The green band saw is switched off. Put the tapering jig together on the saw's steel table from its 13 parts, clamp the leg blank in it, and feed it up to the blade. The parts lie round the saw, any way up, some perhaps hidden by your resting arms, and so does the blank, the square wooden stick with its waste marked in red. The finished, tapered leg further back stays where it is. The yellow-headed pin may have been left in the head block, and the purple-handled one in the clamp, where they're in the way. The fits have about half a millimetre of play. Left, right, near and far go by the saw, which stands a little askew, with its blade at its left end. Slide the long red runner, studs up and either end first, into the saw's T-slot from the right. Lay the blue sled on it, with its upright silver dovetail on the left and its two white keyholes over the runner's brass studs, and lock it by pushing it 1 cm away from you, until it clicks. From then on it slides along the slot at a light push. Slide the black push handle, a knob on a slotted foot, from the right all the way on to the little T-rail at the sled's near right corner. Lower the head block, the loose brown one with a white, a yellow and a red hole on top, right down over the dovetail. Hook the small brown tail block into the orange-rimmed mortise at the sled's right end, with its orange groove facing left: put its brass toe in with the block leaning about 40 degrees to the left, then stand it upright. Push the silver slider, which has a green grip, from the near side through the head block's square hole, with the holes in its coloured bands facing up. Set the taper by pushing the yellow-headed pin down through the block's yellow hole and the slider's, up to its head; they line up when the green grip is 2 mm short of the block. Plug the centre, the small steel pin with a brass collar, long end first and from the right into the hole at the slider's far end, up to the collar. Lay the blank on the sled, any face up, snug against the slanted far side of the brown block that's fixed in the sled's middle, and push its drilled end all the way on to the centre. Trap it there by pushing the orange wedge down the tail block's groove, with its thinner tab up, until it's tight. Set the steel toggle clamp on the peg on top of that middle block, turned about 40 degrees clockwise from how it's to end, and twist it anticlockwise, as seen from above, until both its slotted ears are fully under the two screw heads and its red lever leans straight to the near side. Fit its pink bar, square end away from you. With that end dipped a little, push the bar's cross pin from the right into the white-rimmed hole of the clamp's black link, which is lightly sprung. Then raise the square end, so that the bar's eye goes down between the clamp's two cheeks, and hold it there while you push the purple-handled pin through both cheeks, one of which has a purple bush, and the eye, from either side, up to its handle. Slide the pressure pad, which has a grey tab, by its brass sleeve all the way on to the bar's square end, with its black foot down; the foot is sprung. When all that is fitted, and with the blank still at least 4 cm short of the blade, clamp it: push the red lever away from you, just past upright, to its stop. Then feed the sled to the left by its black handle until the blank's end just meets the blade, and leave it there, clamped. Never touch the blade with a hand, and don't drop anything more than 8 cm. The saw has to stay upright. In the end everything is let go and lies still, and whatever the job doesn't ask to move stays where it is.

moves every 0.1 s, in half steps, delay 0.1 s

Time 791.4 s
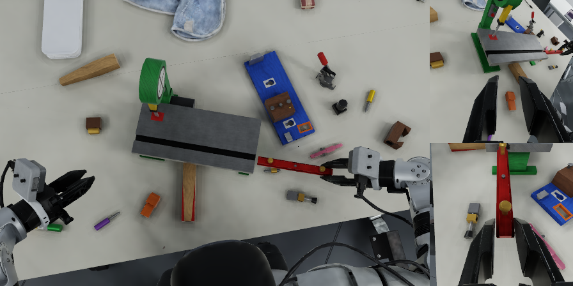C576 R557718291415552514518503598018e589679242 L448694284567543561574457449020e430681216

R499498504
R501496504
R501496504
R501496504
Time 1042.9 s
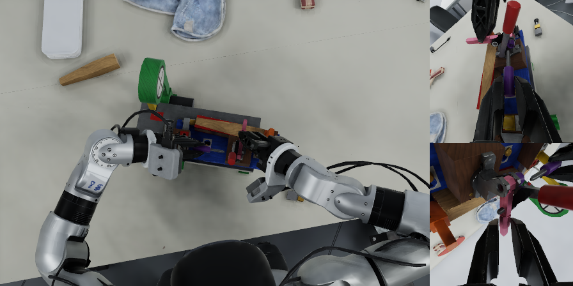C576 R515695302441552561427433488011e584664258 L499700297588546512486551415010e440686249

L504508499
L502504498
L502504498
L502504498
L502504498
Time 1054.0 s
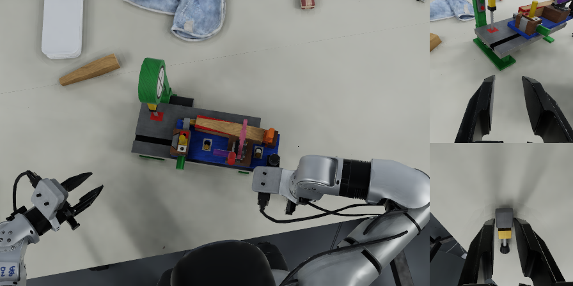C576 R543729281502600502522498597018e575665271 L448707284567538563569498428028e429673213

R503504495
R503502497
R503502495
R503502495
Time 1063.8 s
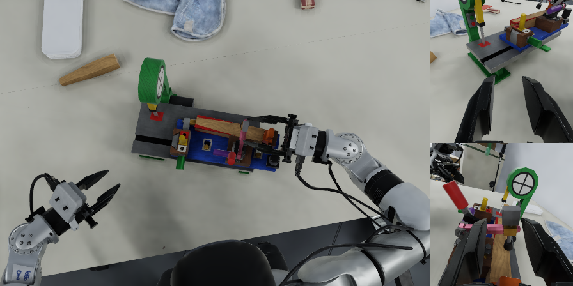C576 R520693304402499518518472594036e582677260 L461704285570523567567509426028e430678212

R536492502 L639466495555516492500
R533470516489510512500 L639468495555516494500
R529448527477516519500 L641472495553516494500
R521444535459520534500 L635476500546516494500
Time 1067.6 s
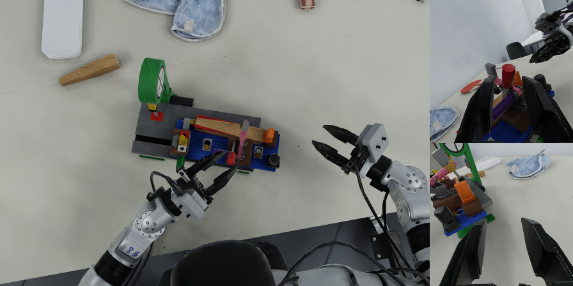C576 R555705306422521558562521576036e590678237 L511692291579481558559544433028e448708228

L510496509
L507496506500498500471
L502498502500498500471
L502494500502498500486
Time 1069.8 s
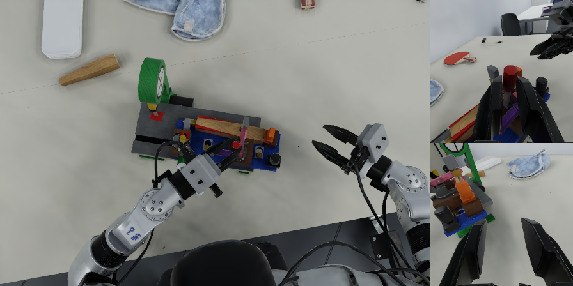C576 R555705306422521558562521576036e590678237 L514690298577516562560517421013e449702243

L496504526458496505490
L494504519470496504490
L494504517473496502490
L496504520471496502490
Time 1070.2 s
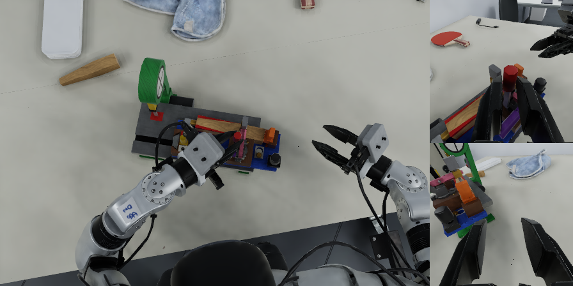C576 R555705306422521558562521576036e590678237 L514690301576529558560503420013e452698252

L496504520471496502490
L495506521469496503490
L495506521467496503490
L494506517475496502490
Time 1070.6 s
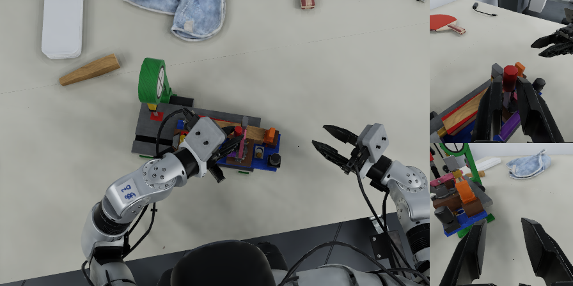C576 R555705306422521558562521576036e590678237 L514690303575541552560491420013e455694256

L493506511488496499490
L494504509494496499490e492494500
L496502507e492494500
L499502506
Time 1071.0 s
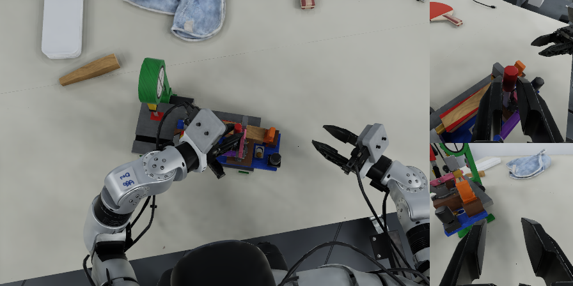C576 R555705306422521558562521576036e590678237 L514691304575543550560488421012e456692258

L499502506
L499502506
L499502506
L499502506
L499502506
L499502506
L499502506
L499502506
L498502508
R489496483505486497500 L499502506498498500490
R478494468508472494500 L499500504500500500490
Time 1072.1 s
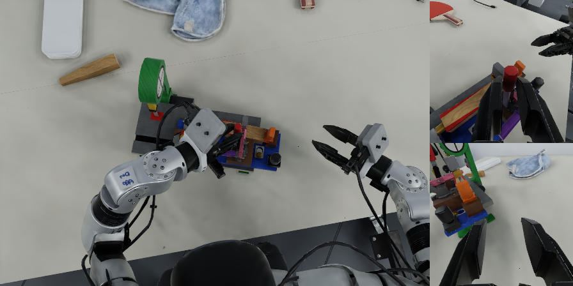C576 R554705306421521557561520577036e590678237 L514691304575543550560488421012e455692258

R468494452513454489500 L500500502500500500518
R465498445518444486500 L499502504498500500518
R459504448518444486500 L488496499498498500514
R456510451516446485500 L479492491e475486492
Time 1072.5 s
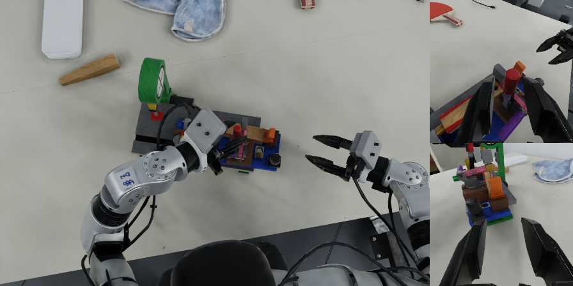C576 R548703298408523533536508593036e589678239 L514691304575543551560488421029e454691258

R453514465510460490500 L473488486e468484489
R456516476506472493500 L477486483
R471512485501486496500 L463494471497500497500
R484508490500494500500 L437504463497496497500
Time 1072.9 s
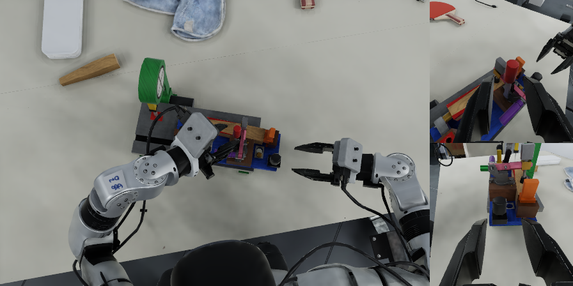C576 R541705294405527516517501599036e589680242 L509689300575543551561488421030e448691253

R493504496 L403520456495492497500
R496502499 L390522452495490495500e425504389
L377524462497486493500e432498376
L377518474502486492500
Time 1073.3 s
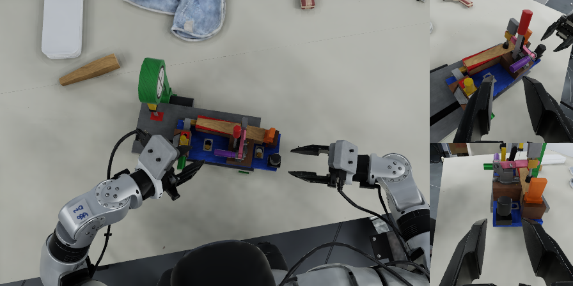C576 R540705294405527516517501599036e588680242 L490697291571546553566482427030e438692237

L374516484502484492500
L365518488503482497500
L361522491501480496500
L357524490500480498500
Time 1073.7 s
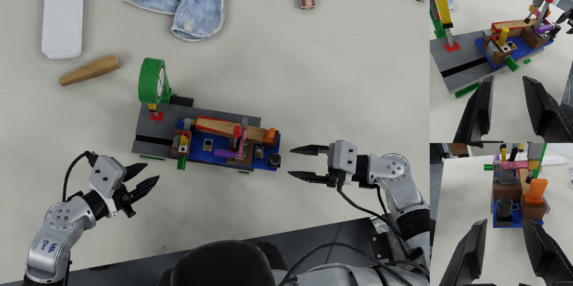C576 R540705294405526516516501599036e588680242 L469703286569544557571476434030e433691219

L365520490502484500500
L376518486500486500500
L418510492500490500500
L456504496500492502500
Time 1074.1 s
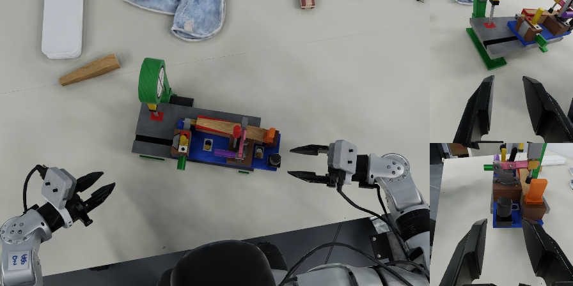C576 R540705294405526516517501599036e588680242 L450707284565544562575475439030e433689212

L482498500
L486498499
L488498499
L488496499
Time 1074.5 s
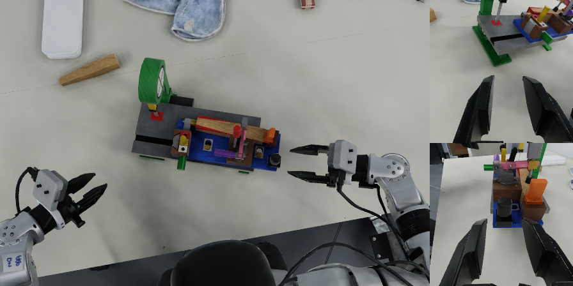C576 R540705294405526516517501599036e588680242 L449707284565544563576476439030e433689212

L490498500
L494500499
L496502499
hold
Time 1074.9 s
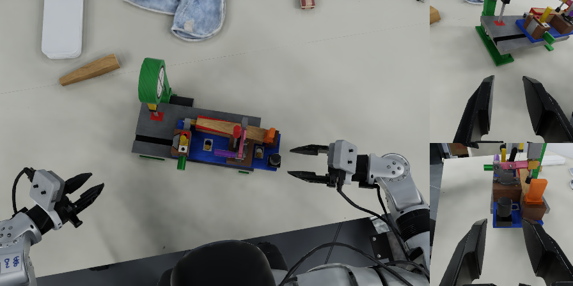C576 R540705294405526516517501599036e588680242 L448707284563544564576476440030e433688212

hold
hold
hold
R487502501
R479504503
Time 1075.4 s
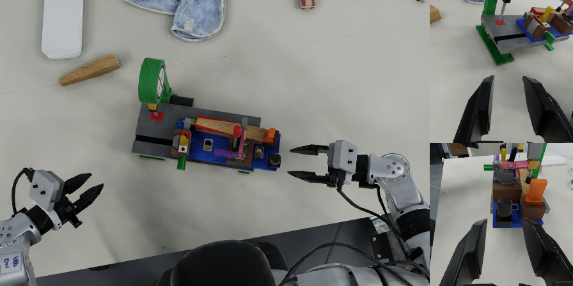C576 R540705294405526516517501599036e588681242 L447707284563544564577476440030e433688212

R475506502498498500500
R481508502
R484508500
R484508498
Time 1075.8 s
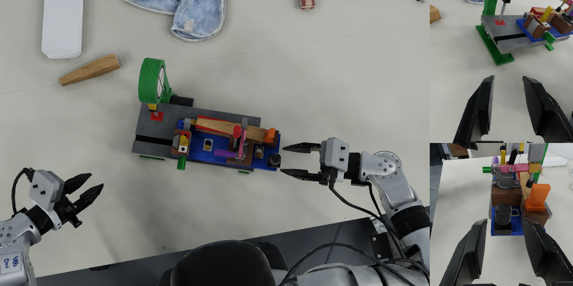C576 R536706295405526515516502599036e588682244 L447707284563544564577476440030e433688212

R486506499
R486506499
R484506500
R486506499
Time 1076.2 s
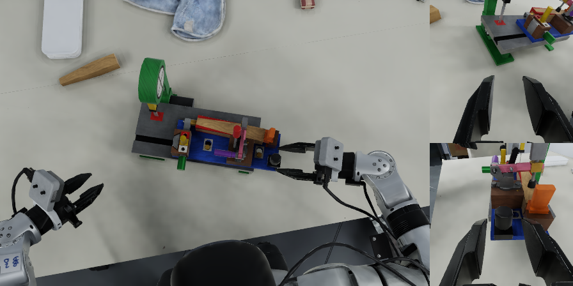C576 R534707295405526515516502599036e587682244 L447707284563544564577476440030e433688212

R492504498500498498495
R497502497500498498495
R497500497500498498490
R498500498500498498490
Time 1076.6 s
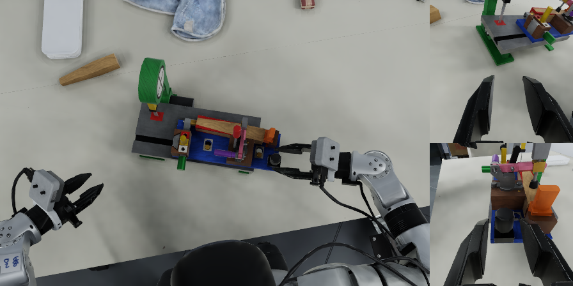C576 R533707295405526515516502599028e587683245 L447707284563544564577476440030e433688212

R498500498500500498490
R500500500500500498490
R500500500500500500490
R500502500500500500491
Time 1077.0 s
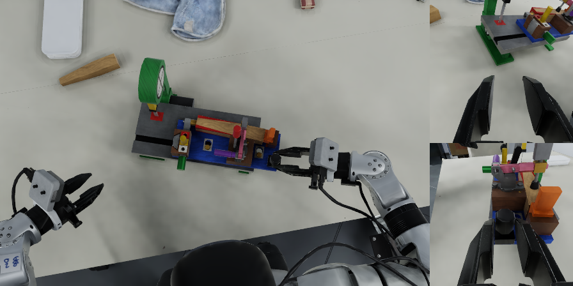C576 R532707295405526515516502599019e587683245 L447707284563544564577476440030e433688212

R502502500500500500495
R502500500500500500495
R500500500500500500495
R500500500500500500505
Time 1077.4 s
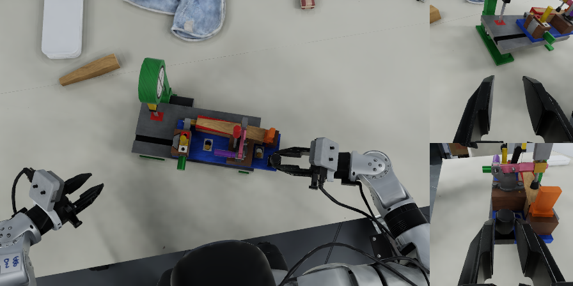C576 R532707295405526515516502599018e587683245 L447707284563544564577476440030e433688212

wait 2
R487500503
R472500504
R460500503
R458500505
R458502505
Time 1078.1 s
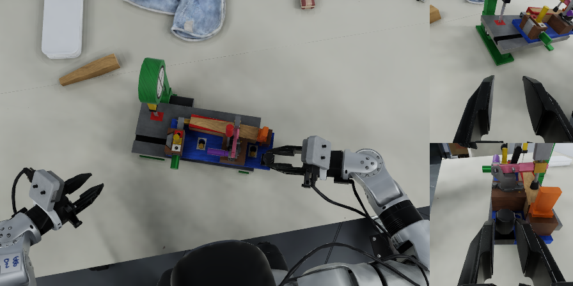C576 R527707296405527515516501599019e586684247 L447707284563544564577476440030e433688212

R458502503
R458502503
R460502503
R471502502
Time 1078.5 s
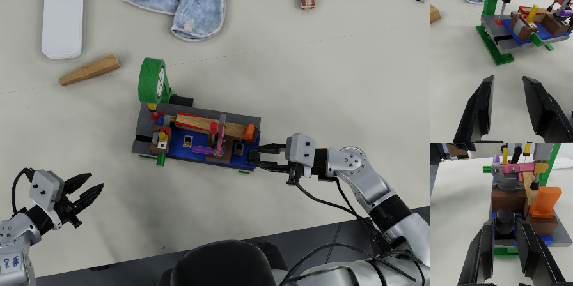C576 R521707297405526515516501599019e585686249 L447707284563544564577476440030e433688212

R475502501
R477500501
R475502501
R480502499
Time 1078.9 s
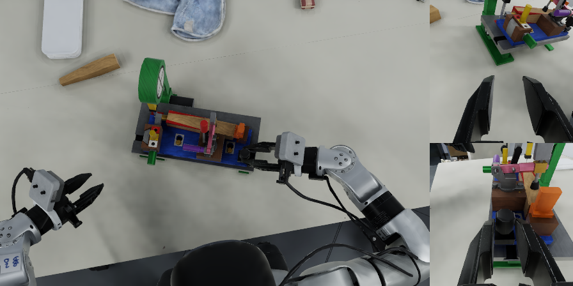C576 R517707297405526515516502599019e583687251 L447707284563544564577476440030e433688212

R480502499
R480502499
R480502499
R486502499
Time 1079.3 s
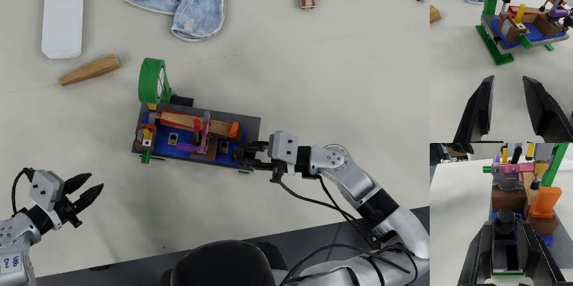C576 R514707298405526515516502599019e583688252 L447707284563544564577476440030e433688212

R492502498
R495502497
R495502497
R495502497
R495502497
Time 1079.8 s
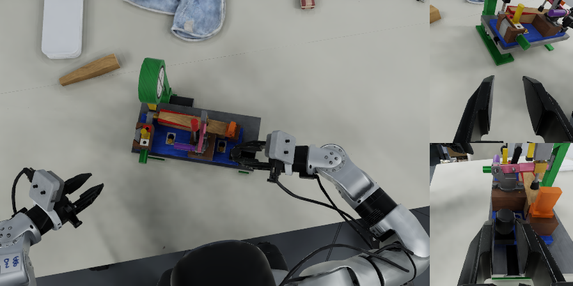C576 R513707298405526515516501599019e582689253 L447707284563544564577476440030e433688212

R497502497
hold
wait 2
R496500499
R496500501
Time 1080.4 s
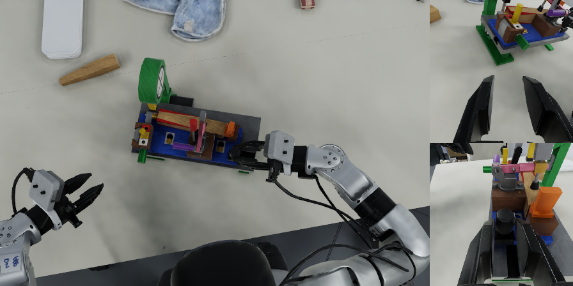C576 R513707298405526515516501599019e582689253 L447707284563544564577476440030e433688212

R493500503
R493500505
R493502505
R495502505
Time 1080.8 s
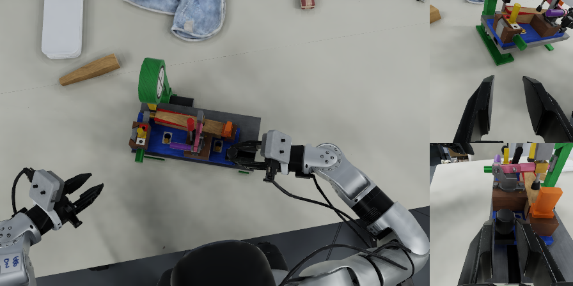C576 R512707298405527514515502599019e581689254 L447707284563544564577476440030e433688212

R497500505
R497500505
R497500505
R499500506
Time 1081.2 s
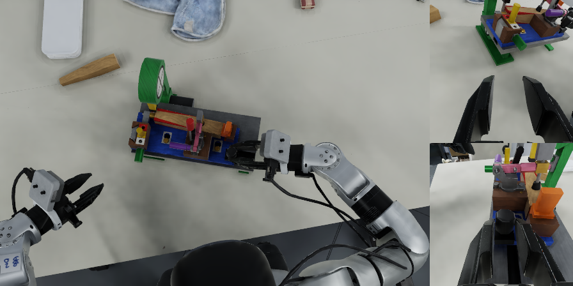C576 R511707298405527513514502599019e581689254 L447707284563544564577476440030e433688212

R499500506
R499500506
R499500506
R499500506
R497500505
R497500505
R499500506
R499500506
R499500506
R499500506500504502490
R499500506
R499500506
R499500506
R499500506
R499500506500504502517
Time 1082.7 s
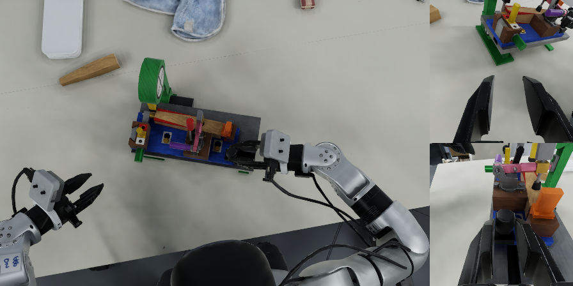C576 R511707298405527513514502599018e581689254 L447707284563544564577476440030e433688212

R499500506500504502517
R499496504502502500511
R501494504
R502494502
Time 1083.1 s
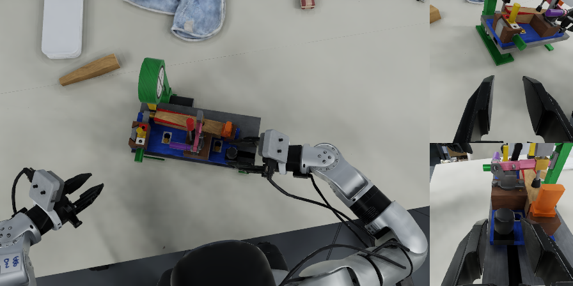C576 R511708298405527515516503599034e581690254 L447707284563544564577476440030e433688212

R502494500
R500496500
R511496498
R523494497
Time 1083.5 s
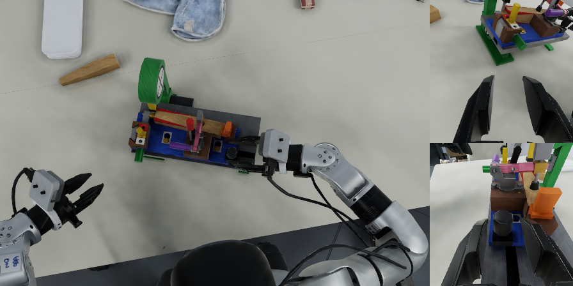C576 R511707299405527516516501599034e582689254 L447707284563544564577476440030e433688212

R530492496
R530488496
R531482497
R533478497
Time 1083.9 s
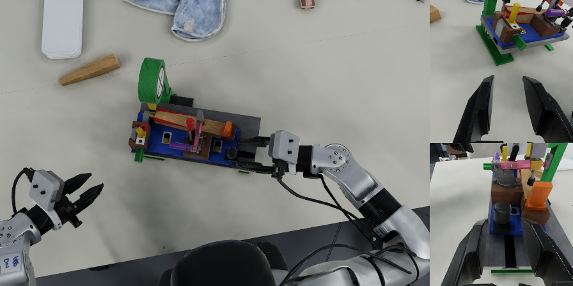C576 R517706298405528515516501599034e584686251 L447707284563544564577476440030e433688212

R533474497
R532472495
R519478496
R508486500
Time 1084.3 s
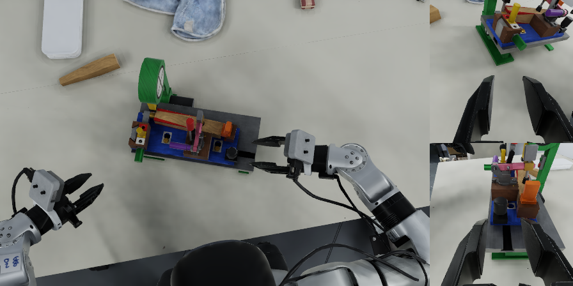C576 R523703297405528516517501599034e586683249 L447707284563544564577476440030e433688212

R500492500
hold
hold
hold
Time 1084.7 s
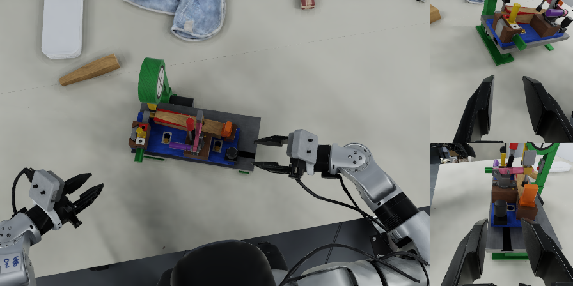C576 R522702297405527515516501599034e586682249 L447707284563544564577476440030e433688212

hold
hold
hold
hold
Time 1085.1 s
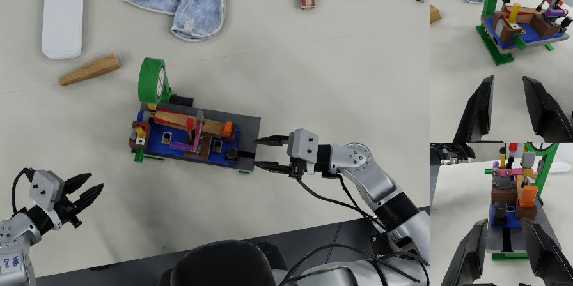C576 R522701297405527516516501599034e586682249 L447707284563544564577476440030e433688212

hold
hold
hold
hold
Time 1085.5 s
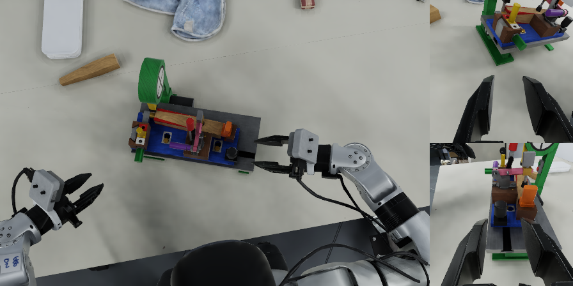C576 R522702297405527516516501599034e586682249 L447707284563544564577476440030e433688212

hold
hold
hold
hold
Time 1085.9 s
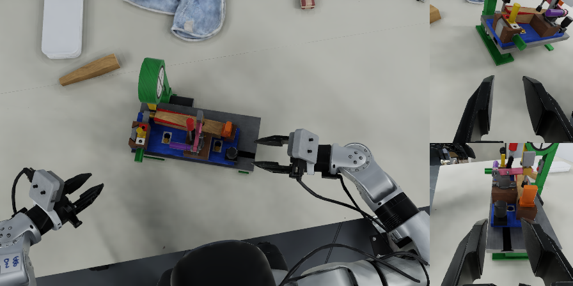C576 R522702297405527515516501599034e586682249 L447707284563544564577476440030e433688212

hold
hold
hold
hold
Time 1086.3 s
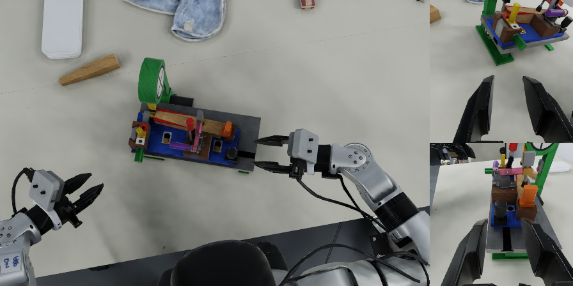C576 R522702297405527515516501599034e586682249 L447707284563544564577476440030e433688212

done
